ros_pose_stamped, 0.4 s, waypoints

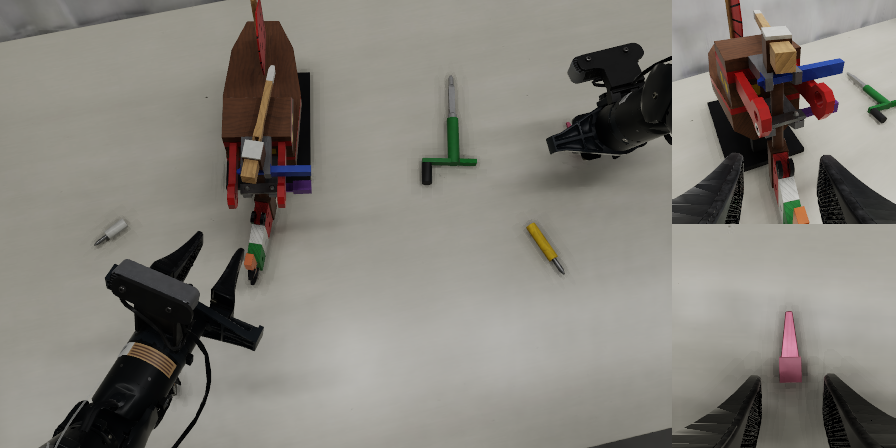R 448 -361 41, 26 4 -97, 13 -99 0, 32. L 320 112 159, 83 -47 -31, -50 -86 -4, 40. Camera 76 18 904, 33 -4 -94, -13 -99 0
right_pose: {position: {x: 0.4476, y: -0.3615, z: 0.0409}, orientation: {x: -0.989, y: -0.066, z: -0.132, w: 0.011}}
right_gripper: {position: 0.0322}
left_pose: {position: {x: 0.3200, y: 0.1118, z: 0.1593}, orientation: {x: 0.779, y: -0.224, z: 0.569, w: 0.138}}
left_gripper: {position: 0.0397}

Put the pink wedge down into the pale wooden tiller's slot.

right_pose: {position: {x: 0.4540, y: -0.3600, z: 0.0153}, orientation: {x: -0.989, y: -0.067, z: -0.131, w: 0.012}}
right_gripper: {position: 0.0308}
left_pose: {position: {x: 0.3198, y: 0.1119, z: 0.1591}, orientation: {x: 0.780, y: -0.224, z: 0.568, w: 0.138}}
left_gripper: {position: 0.0405}
